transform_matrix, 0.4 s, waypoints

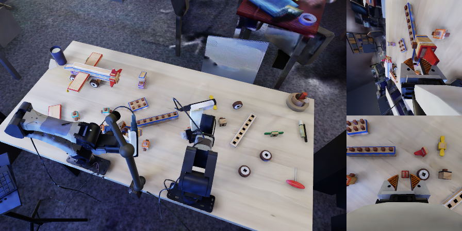R 297 -164 30, 51 38 -77, 59 -81 -1, 47. L 163 136 112, 78 -2 -63, -63 -15 -76, 31. Camera -246 -248 1037, 51 17 -85, 32 -95 0
right matrix: 0.631 0.586 0.508 0.297 0.448 -0.810 0.378 -0.164 0.633 -0.010 -0.774 0.030; gripper: 0.047
left matrix: 0.082 -0.626 0.776 0.163 -0.988 -0.155 -0.020 0.136 0.133 -0.765 -0.631 0.112; gripper: 0.031

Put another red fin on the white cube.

right matrix: 0.625 0.572 0.531 0.309 0.442 -0.820 0.364 -0.162 0.643 0.007 -0.766 0.022; gripper: 0.046
left matrix: 0.081 -0.626 0.776 0.163 -0.988 -0.154 -0.021 0.136 0.133 -0.765 -0.631 0.112; gripper: 0.000
